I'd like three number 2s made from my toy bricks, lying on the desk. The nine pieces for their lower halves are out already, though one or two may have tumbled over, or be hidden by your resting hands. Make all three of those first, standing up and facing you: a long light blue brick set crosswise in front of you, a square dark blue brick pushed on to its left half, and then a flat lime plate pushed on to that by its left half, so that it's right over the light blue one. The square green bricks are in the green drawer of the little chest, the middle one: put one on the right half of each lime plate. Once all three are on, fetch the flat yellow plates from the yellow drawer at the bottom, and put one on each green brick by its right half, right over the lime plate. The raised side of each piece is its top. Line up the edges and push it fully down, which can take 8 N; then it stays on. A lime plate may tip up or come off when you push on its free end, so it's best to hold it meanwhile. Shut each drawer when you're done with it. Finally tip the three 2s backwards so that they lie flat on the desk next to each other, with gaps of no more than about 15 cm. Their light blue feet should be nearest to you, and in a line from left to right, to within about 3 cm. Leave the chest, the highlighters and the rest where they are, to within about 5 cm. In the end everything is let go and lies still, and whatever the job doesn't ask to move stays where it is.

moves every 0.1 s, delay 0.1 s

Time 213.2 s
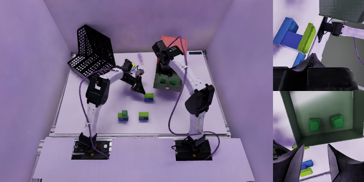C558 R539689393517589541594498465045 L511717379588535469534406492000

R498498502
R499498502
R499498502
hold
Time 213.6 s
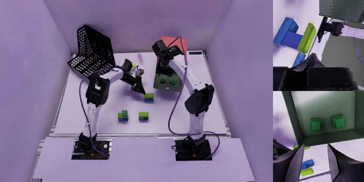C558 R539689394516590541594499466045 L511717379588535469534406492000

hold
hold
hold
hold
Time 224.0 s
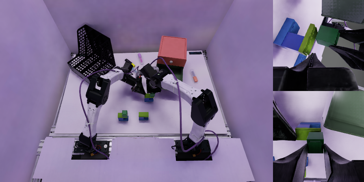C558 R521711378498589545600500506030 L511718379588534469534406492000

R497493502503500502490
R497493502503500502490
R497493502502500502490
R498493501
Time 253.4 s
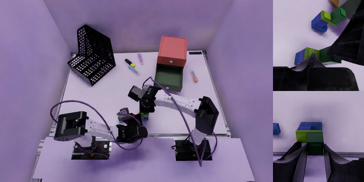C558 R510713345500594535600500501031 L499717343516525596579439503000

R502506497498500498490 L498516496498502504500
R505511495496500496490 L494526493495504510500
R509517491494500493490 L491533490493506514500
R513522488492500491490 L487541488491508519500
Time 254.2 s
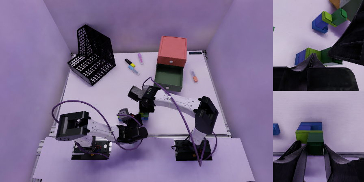C558 R510714345500594535600500501031 L499718344515523596578437503000

R506510494496500496490 L490533490492507516500
R501501499499500500490 L492528491494506514500
R500500500500500500490 L492527491494506513500
L495520493495505510500
L498514495497503507500
L500509496498503504500
L501507496498502503500
L500503497499502503500
L500501497499502503500
L501498497499502503500
L501495497499502503500
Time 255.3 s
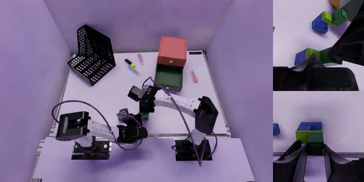C558 R510714345500594535600500501031 L499717344515523596578437504000

L501493497499502502500
L502489498
L503490498
L506489498
L508489497
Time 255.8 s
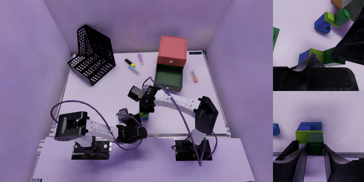C558 R510714345500594535600500501031 L498718344514524596580440504000

L509489497500502497500
L509488498500502497500
L509488498500502497500
L508489499500501497500
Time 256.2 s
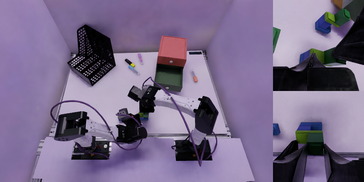C558 R510714345500594535600500501031 L498717344514524596580441504000

L507492498
L504497499
L501501498
L500502498
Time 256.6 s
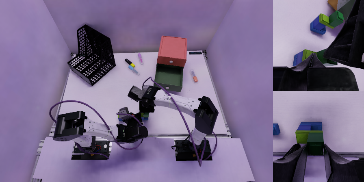C558 R510714345500594535600500501031 L499714344514524596578438503000

L500502498
hold
hold
hold
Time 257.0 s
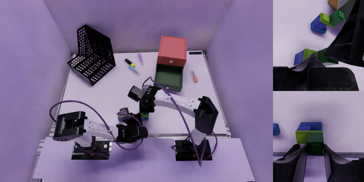C558 R510714345500594535600500501031 L499715343515524596579439503000

hold
R500500499500500500514 L499497498
R500500499500500500510 L498494497
R500500499500500500509 L495487488498501502500
L493479480496502503500
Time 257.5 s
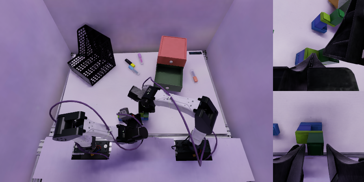C558 R510714345500594534600499501041 L499715342515524596580440503000

R500494500 L483474485492505508500
R500488500 L470476495489506513500
R500482500 L457485506486508519500
R499476501 L453491511484510523500
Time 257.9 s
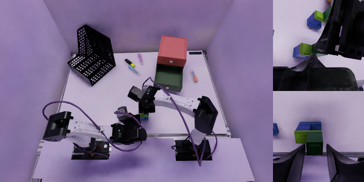C558 R511714345501594534600498501041 L497704338520531593581441502000

R497472501 L455500510483513526500
R499471501 L456506508482516527500
R505468504 L458511506481518526500
R510465508 L459513505480519525500
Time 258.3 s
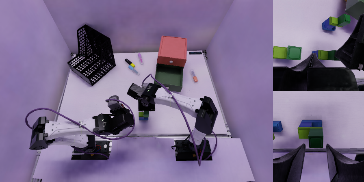C558 R510707345500594534600499501041 L482700343518547586589455505000

R520474515507502499500 L461511504480520524500
R528483522514503498500 L464510503480521523500
R535491526522504497500 L465509503480522522500
R537493530528504498500 L465508503480523520500
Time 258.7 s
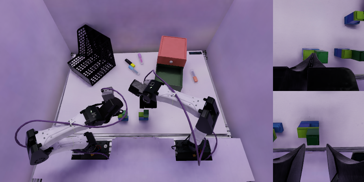C558 R514703347503593538600498499041 L468701348514566574597475503000

R533491535532504499500 L466508503480523519500
R530489540535504500500 L468509503480522518500
R528489543535505500500 L473509502482521516500
R528489543536506499500 L477507502484520513500
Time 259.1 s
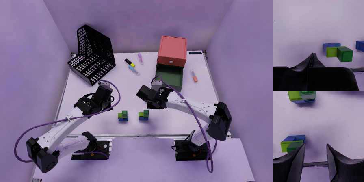C558 R525706352507582557600495495041 L455702351509580559600492495000

R527487544536506500500 L487505501489516508500
R527486543537506499500 L496503500494512504500
R527484542537506500500 L502503499497508501500
R527481542538507500500 L504501500498505500500
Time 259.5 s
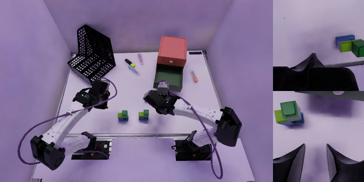C558 R534709361511563576599493491041 L449703351508587549599501484000

R526480542537507501500 L504501502499503499500
R526479543535507501500 L504501503
R520479543528506502500 L504500504
R514479543521504504500 L503500504
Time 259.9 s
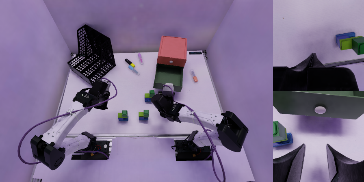C558 R543713369516542589599493486041 L449704350509588547598501481000

R507477544515503504500 L503499504
R505482544510501503500 L502498504
R504487546507499502500 L501498504
R502484550506497503500 L501498503
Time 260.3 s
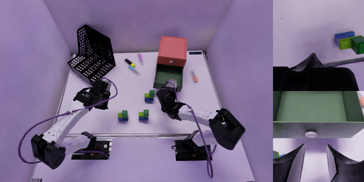C558 R548712381521533592598494479041 L450704350510588547598500480000

R497479543507496504500 L500499502
R495475546508496505500
R496475548508496504500
R496475543508497504500
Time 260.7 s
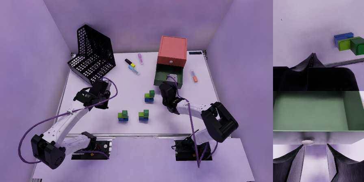C558 R550714391521534592598493480041 L450703351510587548598500480000

R498475547509497504500
R499475548509497504500
R498475543509497504500
R500475545509497504500
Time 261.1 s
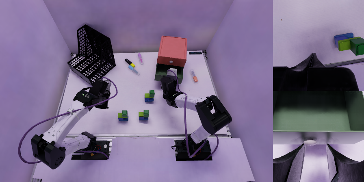C558 R552714401521535591598494480041 L450703351510587548598500480000

R500475542509497504500
R500475543509497503500
R500475540509498503500
R499475535509498503500
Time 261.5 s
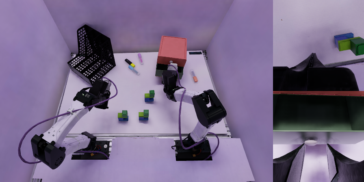C558 R553714411520535591598495480041 L450703351510587548598500480000

R499475531509498503500
R500474528509498503500
R500475524509498502500
R500475523509498502500
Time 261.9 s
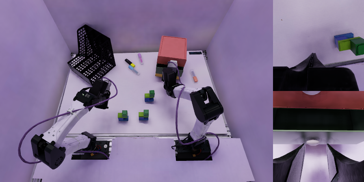C558 R553714416520535592598496481041 L450703351510587548598500480000

R500475523509499502500
R500474524509499502500
R500474524509499502500
R500475522509499502500
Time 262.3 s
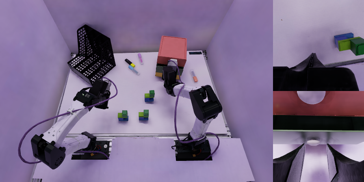C558 R554714419519535592598496481041 L450703351510587548598500480000

R500475519508499502500
R500475516508499502500
R500475514508499502500
R500476513508499502500
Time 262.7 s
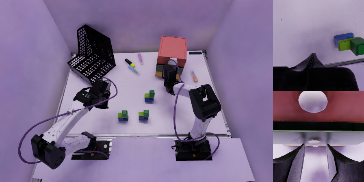C558 R554714420519535592598496481041 L450703351510587548598500480000

R500477513508499502500
R501478512508499501500
R500481510507499501500
R499487506505499501500
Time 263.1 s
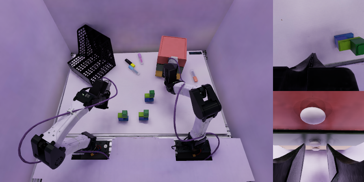C558 R554711423518531593598498482041 L450703351510587548598500480000

R499492503
R499496501
R499496501
R497497487
R494498473503500500500
R494513471504500500500
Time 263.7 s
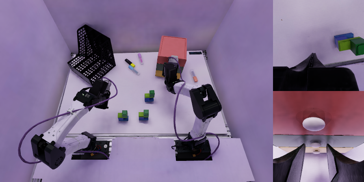C558 R554709423518529594598498482041 L450703351510587548598500480000

R496530471504501499500
R498535479503502498500
R503544485501503497500
R504549489500503497500
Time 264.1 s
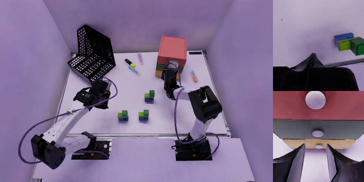C558 R552711419516521596599502483041 L450703351510587548598500480000

R504541489499502497500
R503539489498502497500
R503534488498502497500
R504529494498502497500
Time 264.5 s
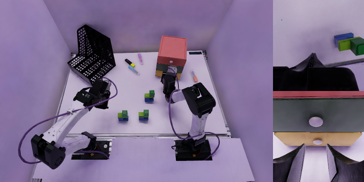C558 R552719419517517597598502483041 L450703351510587548598500480000

R505530496495502497500
R505526495494501496500
R504520497494501497500
R503517500494501497500
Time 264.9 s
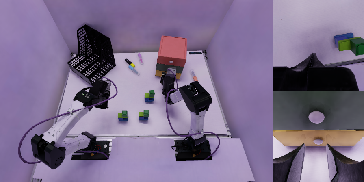C558 R552723420517516597598502483041 L450703351510587548598500480000

R504517503494501498500
R504518501494501497500
R505521500493500497500
R504523500492500497500
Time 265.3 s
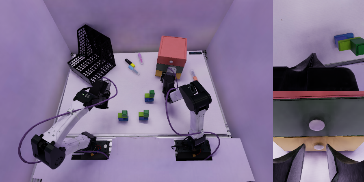C558 R553721422518514597598502482041 L450703351510587548598500480000

R504521502492500497500
R503520500493500497500
R502522496492500497500
R502522495492500497500
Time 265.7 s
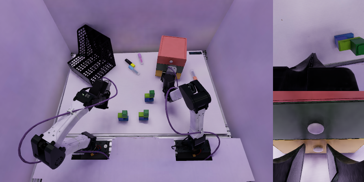C558 R553721424518514597598502482041 L450703351510587548598500480000

R503522495492500497500
R502522495492500497500
R502522495492500497500
R503520495493500498500
R502516495494500498500
R501509496496500499500
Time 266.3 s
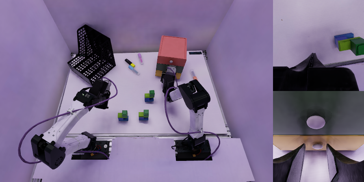C558 R553725424518518597598500482041 L450703351510587548598500480000

R500504497498500500468
R500502498499500500468
R499500499500500500476
R499499499501500501488
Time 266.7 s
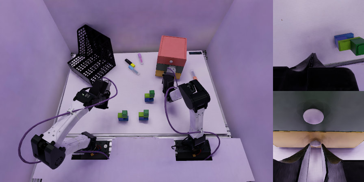C558 R554727423518520596598498482021 L450703351510587548598500480000

R499499499501500501488
R499499499501500501488
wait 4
R496499490
R493499480
R492499467
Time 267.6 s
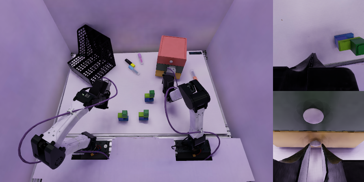C558 R554727422518520596598498482021 L450703351510587548598500480000

R491499457
R490499452
R490498451
R491498452
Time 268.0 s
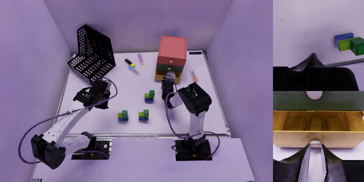C558 R551727411518519597598499482021 L450703351510587548598500480000

R491498452
R494497467
R495497470
R496497474
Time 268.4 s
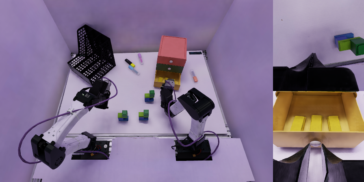C558 R549727398518519596598498482021 L450703351510587548598500480000

R495497472
R496497474
R497496479
R498496482
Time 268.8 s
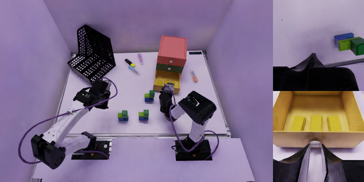C558 R547727390518519596598498482021 L450703351510587548598500480000

R498496485
R499496489
R499496490
R499496490
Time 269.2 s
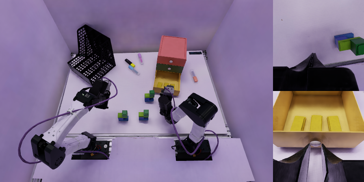C558 R546727386518519596598498482021 L450703351510587548598500480000

R499496488
R499496489
R499496492
R500496495
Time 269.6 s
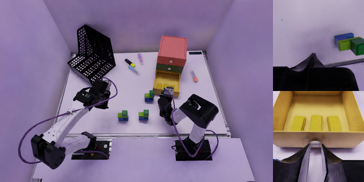C558 R546727384518519596598498482021 L450703351510587548598500480000

R500496497
R500496497
R500496497
R501496497
R501496497
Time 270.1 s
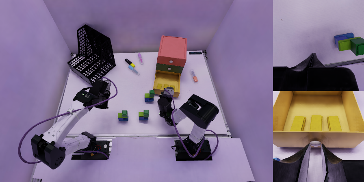C558 R546727383518520596598498482021 L450703351510587548598500480000

R501496498
R501496500
R501496501
R501497501
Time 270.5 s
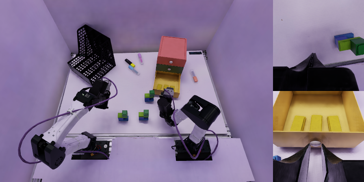C558 R545727382518520596598498482021 L450703351510587548598500480000

R501497501
R501497501
R501497501
R501497501
R501497501
R501497501
R501497501
R501497501
R501497501
R501497501
R501497501
R501497501
R501498501
R501498501
R501498501
hold
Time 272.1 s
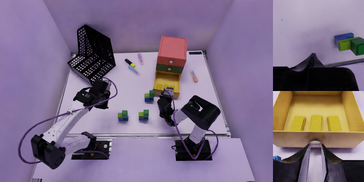C558 R546726382518520596598498482021 L450703351510587548598500480000

hold
R500499501500500500516 L504503497497500493500
R499499500500499500516 L507506494494500486500
R499500500500499501514 L510508492491500480500
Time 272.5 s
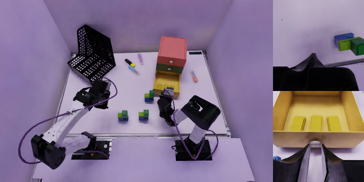C558 R546725382519518596598499481028 L450703351511587547598498481000

R497508499497497499500 L515511489489501475500
R497510492490497498500 L520511488488503473500
R496507485486497499500 L523510488489504471500
R497500491479498501500 L525507489490505471500
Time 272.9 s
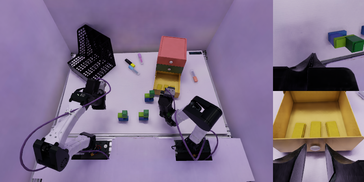C558 R547723382521517596598500479036 L449706349524589540597478489000

R496494501475499504500 L525506490491506470500
R498500508468499504500 L525504490491506470500
R505512507463499502500 L524505490491506469500
R508521502459498501500 L525505490491505469500
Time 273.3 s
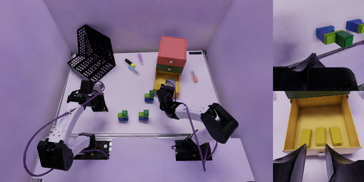C558 R544712386519529594597506478036 L452708346544584532589455495000

R507521498458498503500 L525506490491505469500
R504519498458498504505 L525504491491505468500
R503520497458498505505 L524502493492505468500
R503520495458498505500 L524501495492504468500
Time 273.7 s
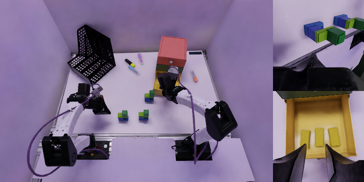C558 R546708393518554582597504476038 L456712343563574525576435502000

R504518493460499506500 L523500496493504469500
R503518488467499505500 L520497498496504474500
R502522485472499505500 L519497500497503476500
R501526482476500504500 L519497500497503478500
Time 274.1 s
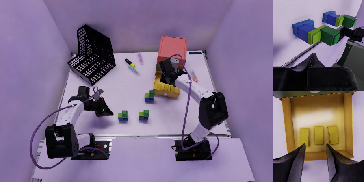C558 R547707397516574566597501475040 L460714343577561519561421509000

R500525487479500503500 L518498500497502480500
R500520490484501503500 L517499499497502484500
R500515490488501503500 L516497499498502487500
R499511490491501503500 L515498499499502489500
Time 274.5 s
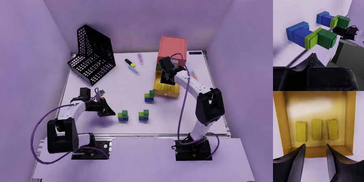C558 R548711396514582556597499476040 L463716344583553518552415510000

R499509492492501503500 L516499498498502490500
R499509493493502502500 L514499497498502491500
R500508493493502502500 L512498496498502492500
R500508494494502502500 L509496496498503492500
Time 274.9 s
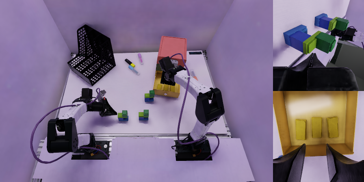C558 R547712395514584553597499476040 L465717345584551519550414510000

R500507495495501501500 L508496494498503493500
R500504497 L507496493498503493500
L507496493498503493500
L507496494498503494500
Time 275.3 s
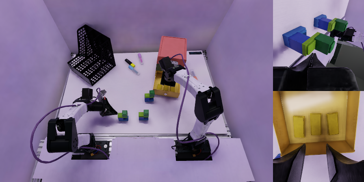C558 R548714393513586549597499475040 L466717345584550519549413510000

L505497495498502495500
L503497497499502497500
L501498498
hold
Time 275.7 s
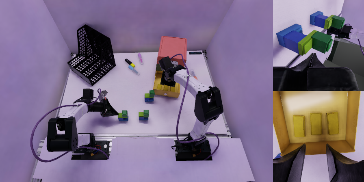C558 R547714393513587548597499475040 L467716344587546517545411511000

hold
hold
hold
R498501494499500501506 L501504501
R497503487496499502506 L502508502
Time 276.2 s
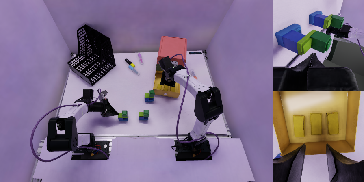C558 R547714393513587548597499475040 L467716343588545516544411511000

R497510486493499502505 L502508502
R497517485491498503500 L501507502
R499523489490498503500 L500504502
R500528494488498502500 L500502502
